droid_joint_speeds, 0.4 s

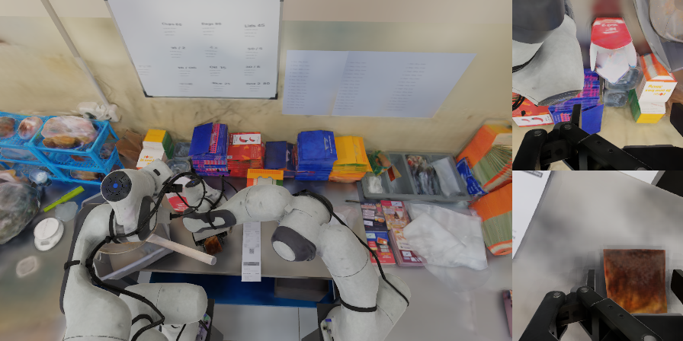R joints 45 46 15 -89 3 114 31, 289 233 19, -38 -16 -91, -40 92 0, 76. L joints 2 -64 7 -161 6 127 4, 352 364 398, 51 3 -86, -1 100 3, 88. Camera -141 23 1230, 57 3 -82, 4 -100 -1

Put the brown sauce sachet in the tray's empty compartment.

[0.00, 0.00, 0.00, 0.00, 0.00, 0.00, 0.00, 0.14, 0.00, 0.00, 0.00, 0.00, 0.00, 0.00, 0.00, 0.00]
